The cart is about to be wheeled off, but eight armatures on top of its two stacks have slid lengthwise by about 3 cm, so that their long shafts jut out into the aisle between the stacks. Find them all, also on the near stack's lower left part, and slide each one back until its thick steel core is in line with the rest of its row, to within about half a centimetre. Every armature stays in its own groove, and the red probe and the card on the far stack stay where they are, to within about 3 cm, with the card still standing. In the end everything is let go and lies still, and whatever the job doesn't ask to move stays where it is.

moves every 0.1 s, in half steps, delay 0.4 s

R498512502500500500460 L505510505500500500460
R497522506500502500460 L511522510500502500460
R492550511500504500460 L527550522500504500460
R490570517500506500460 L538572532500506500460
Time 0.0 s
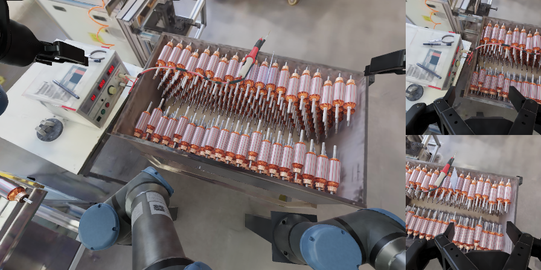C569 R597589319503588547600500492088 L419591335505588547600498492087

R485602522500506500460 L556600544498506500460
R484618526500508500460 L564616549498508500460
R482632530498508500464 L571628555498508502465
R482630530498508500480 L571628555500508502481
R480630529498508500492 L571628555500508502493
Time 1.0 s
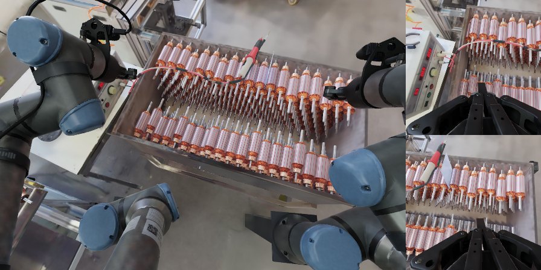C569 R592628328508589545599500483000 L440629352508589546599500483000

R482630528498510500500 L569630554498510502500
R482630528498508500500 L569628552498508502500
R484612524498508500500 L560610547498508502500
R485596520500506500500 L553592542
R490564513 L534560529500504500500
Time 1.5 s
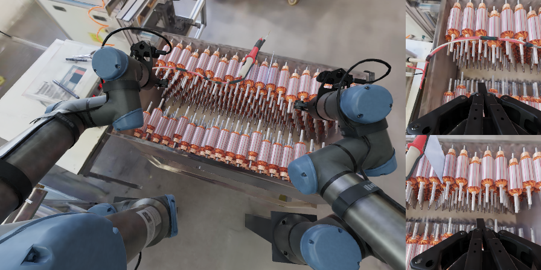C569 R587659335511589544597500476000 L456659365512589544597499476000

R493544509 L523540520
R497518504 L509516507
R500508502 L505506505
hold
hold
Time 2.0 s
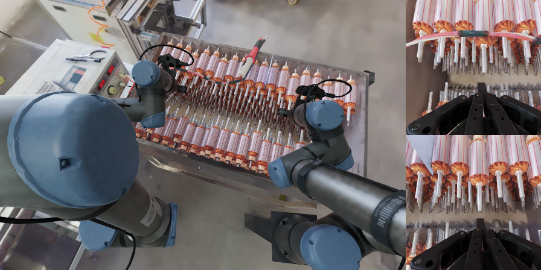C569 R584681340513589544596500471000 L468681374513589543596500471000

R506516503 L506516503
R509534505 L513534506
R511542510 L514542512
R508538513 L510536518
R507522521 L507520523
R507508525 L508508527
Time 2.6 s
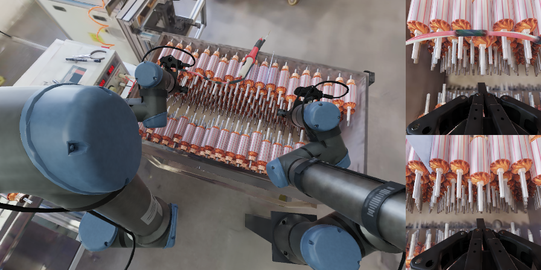C569 R584683340513589544596500471000 L469683374513589543596500471000

R508498529 L511500534
R510500530 L511500536
R512502530 L511500534
R510502528 L510500532
R507500521 L509500523
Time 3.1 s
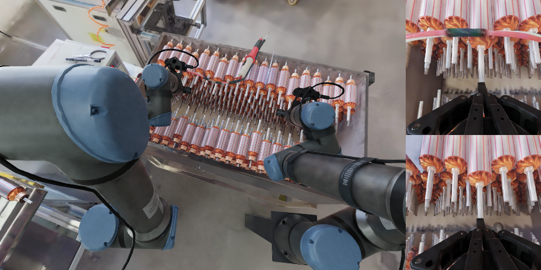C569 R586689345513589544596500471000 L472689380513589543596500471000

R504500517 L506500517
R508498497 L494502501
R515496482 L483504492499502504500
R541490455 L456524480501502508500
R563486440500502500500 L437538477500500512500
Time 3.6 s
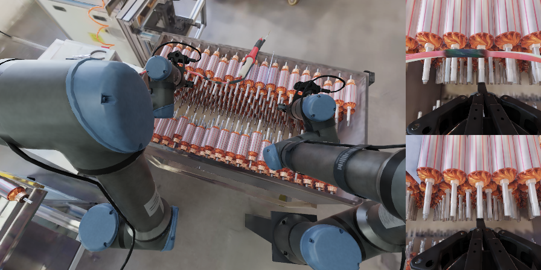C569 R588689350513589544596500471000 L474689386513589543596500471000

R597480427 L414570482500498514500
R616476424 L405586486498500516500
R615476433 L412588494498500516500
R601480444 L426576496498500514500
R566488463 L452552499501500510500
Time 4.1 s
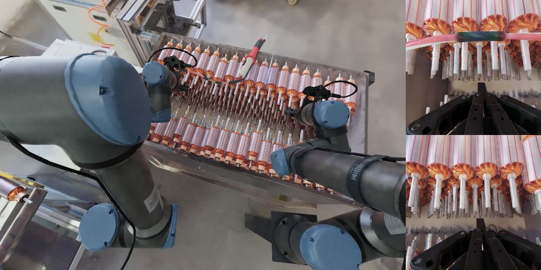C569 R599687341513589543596500471000 L464695383507590543595506471000

R546492474 L466536497499500508500
R518496490 L486516498
R509498495 L494508499
hold
hold
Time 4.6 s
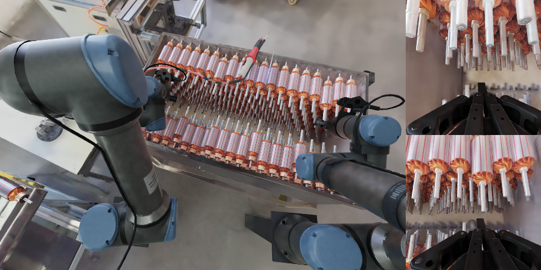C569 R618683329513589543596500471000 L449710382499591542594515471000

hold
R501512504 L493504519
R503526508 L484508538
R504536513 L479518551
R506534517 L481526548
R507520523 L487534535
R509510525 L491538521
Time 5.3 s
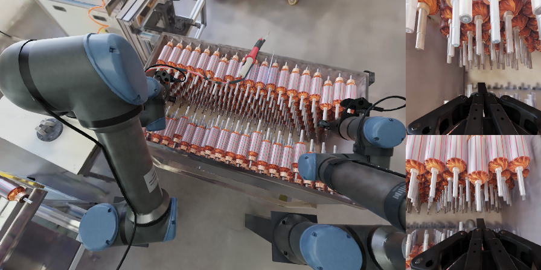C569 R620684329513589543596500471000 L447712383498591542594516471000

R510500530 L492526497
R512502532 L491512480
R510500532 L489502466
R510502528 L489498464
R507502519 L489498464
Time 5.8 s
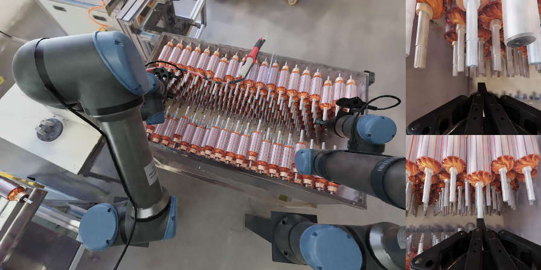C569 R621689333513589543596500471000 L444718392497591541594516471000

R506502515 L491496466
R500500502 L491496477
R497500493 L494496483
R487506476 L505490491500500498500
R478512469 L515484492
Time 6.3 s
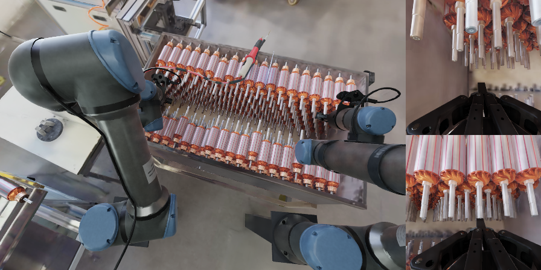C569 R623689339513589543596500471000 L441720384498591541594516471000

R467530463 L542474488499500492500
R464544467 L563468483497500490500
R465550473 L595468473496500485500
R473544480 L610472467496500485500
R482530485 L606480467496500485500
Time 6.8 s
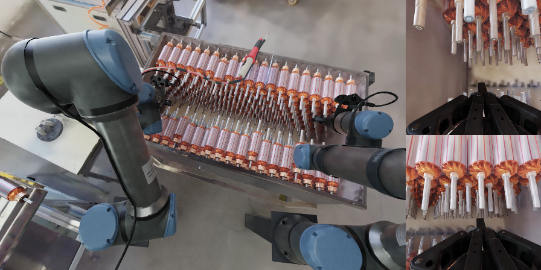C569 R620691335513589543596500471000 L443718381499591541595514471000

R487520490 L591482471498500488500
R495510495 L561488480497500490500
R496506497 L542490486499500494500
L517494494
L508496499
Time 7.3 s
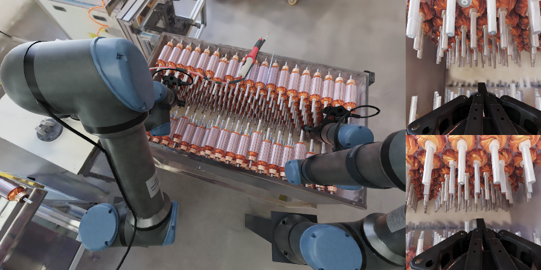C569 R614700330513589543596500471000 L465712374509592538596503471000

hold
hold
R491506519 L518502513
R482510540 L535506523
R481522552 L546520531
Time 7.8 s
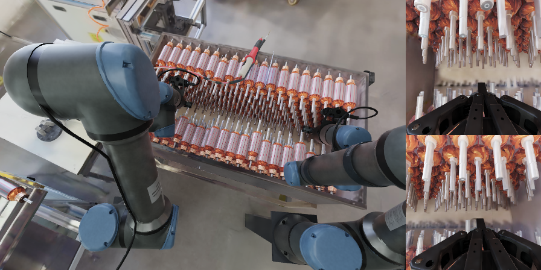C569 R614700330513589543596500471000 L470711372512592537596500471000

R487530549 L540530530
R494538531 L525540522
R497538520 L512540514
R497526495 L501528494
R494512483 L496512483
R489502466 L492502471
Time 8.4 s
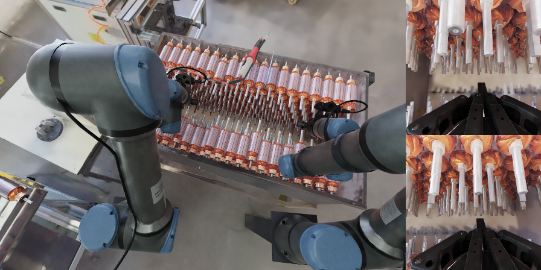C569 R611705338513589543596500471000 L477715378512592538596500471000

R487502462 L490500470
R487502462 L490498468
R491502466 L492500471
R493502475 L495498479
R495502481 L496500485
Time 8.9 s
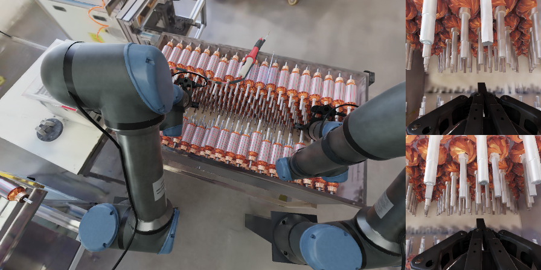C569 R609709336513589544596500470000 L477719376511592538596500471000

R491494493 L505488491
R488486500 L513480494
R462474515 L533456493502500498500
R440470524 L546440492
R408470535 L568414488504500499500
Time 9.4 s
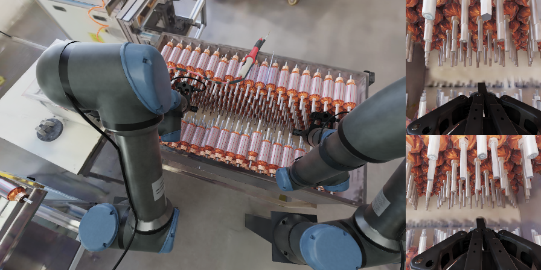C569 R607709330513589543596500470000 L476719370512592538596500471000

R393474539 L579402485504500499500
R381480544 L587392484506500499500
R379484541 L587394486506500499500
R394490535 L577408487
R409492529 L564420489504500499500
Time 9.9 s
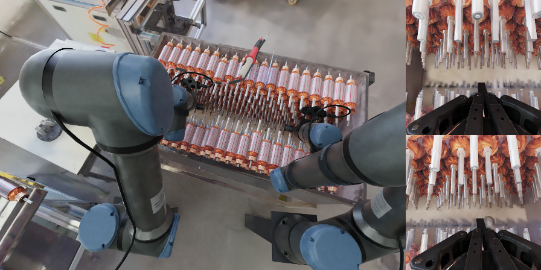C569 R592703335513589543596500471000 L488705368512591539596500471000

R440496522 L542446492
R460496514 L529462496
R483498506 L512484498
R492500503 L506490501
hold
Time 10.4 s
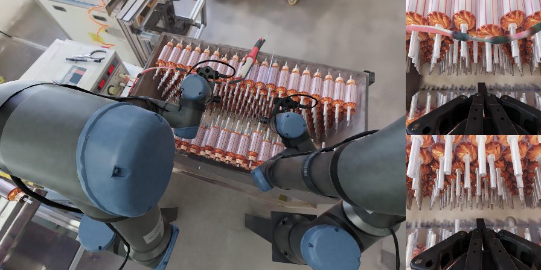C569 R569701343513589543596500471000 L504685365513590542596500471000

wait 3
R491504521 L503510505
R484508540 L505522509
R482522552 L508534515
R489530547 L506536517
R495538532 L507524519
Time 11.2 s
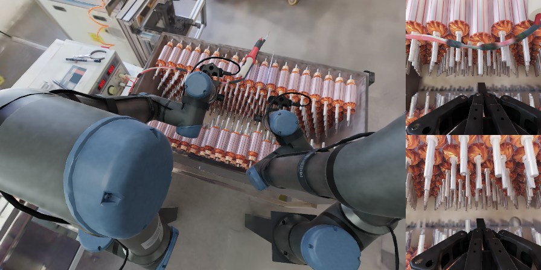C569 R567701344513589543596500471000 L505683365513590542596500471000

R499540518 L507512521
R499528496 L509502525
R495514481 L508504527
R491502466 L508502527
R489500466 L507502525
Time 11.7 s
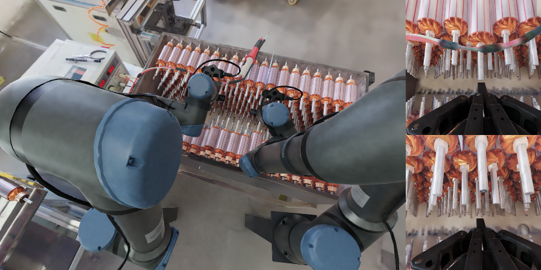C569 R564706353513589543596500471000 L507689368513590543596500471000

R489500466 L505504519
R490498468 L504504513
R493498477 L500500502
R494498483 L495492493
R499488492 L485478476
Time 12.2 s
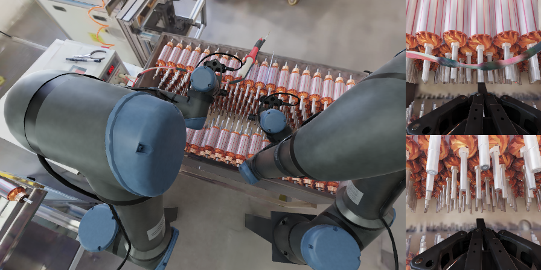C569 R562709348513589543596500470000 L509689375513589543596500471000

R503476492 L481468465
R506444489500500500540 L473454452500500500540
R509422479500500500540 L469446447500500500540
R509390467500500500540 L464438442500500500540
R510376461500500500540 L463438444500500498540
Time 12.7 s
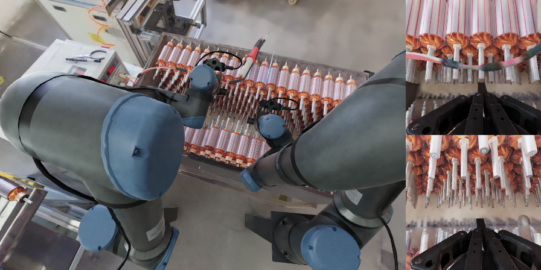C569 R561707344513589543596500471000 L507685372513590543596500471000

R508364455500500500540 L463438444500500498540
R509364453500500500540 L465438447500500500540
R506382458500500500536 L470446453500500500535
R503398466502500500524 L473454460500500500522
R501432478500500500511 L482472471500500500508
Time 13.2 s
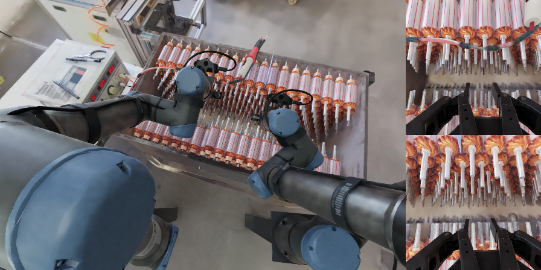C569 R563686338514589543596500471045 L500673361513589543596500471046

R502454484 L487482480
R501482494 L495494491
R501492496 L497498495
hold
hold
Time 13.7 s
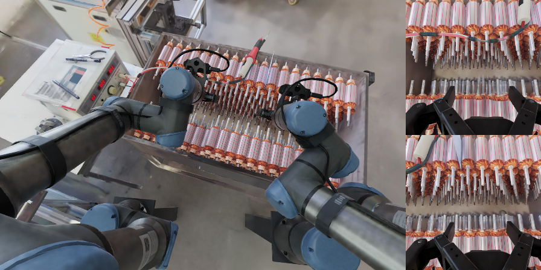C569 R564663330514589543596499471088 L494662352513589543596500471087

hold
hold
hold
hold
hold
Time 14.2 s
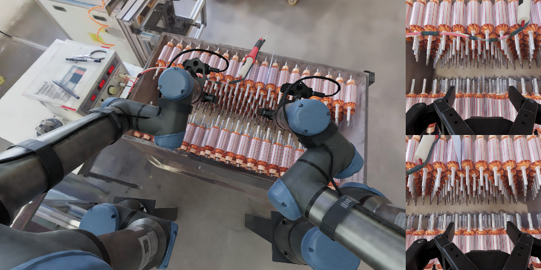C569 R565662329514589543596499471088 L493662351513589543596500471087

hold
hold
hold
hold
hold
